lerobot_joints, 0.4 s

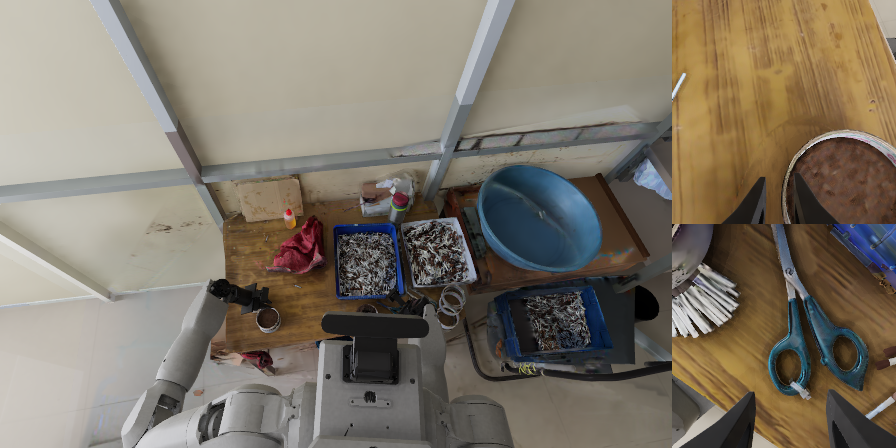R joints 17 -1 2 117 80 -45 90, 377 -171 45, 16 18 -97, 74 -67 0, 37. L joints -15 49 -4 -99 0 -2 74, 391 322 70, 1 -68 -73, -100 0 -1, 15. Camera -17 54 1432, 49 2 -87, 5 -100 0
{"right_j1.pos": 16.9, "right_j2.pos": -1.4, "right_j3.pos": 1.8, "right_j4.pos": 116.6, "right_j5.pos": 79.6, "right_j6.pos": -44.9, "right_j7.pos": 89.5, "right_grip.pos": 41, "left_j1.pos": -14.5, "left_j2.pos": 49.2, "left_j3.pos": -4.2, "left_j4.pos": -98.7, "left_j5.pos": 0.2, "left_j6.pos": -1.6, "left_j7.pos": 74.0, "left_grip.pos": 17}

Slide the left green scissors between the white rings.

{"right_j1.pos": 16.9, "right_j2.pos": -1.4, "right_j3.pos": 1.8, "right_j4.pos": 116.6, "right_j5.pos": 79.6, "right_j6.pos": -44.9, "right_j7.pos": 89.5, "right_grip.pos": 43, "left_j1.pos": -17.1, "left_j2.pos": 54.0, "left_j3.pos": 2.8, "left_j4.pos": -99.1, "left_j5.pos": 5.2, "left_j6.pos": -2.5, "left_j7.pos": 78.5, "left_grip.pos": 18}
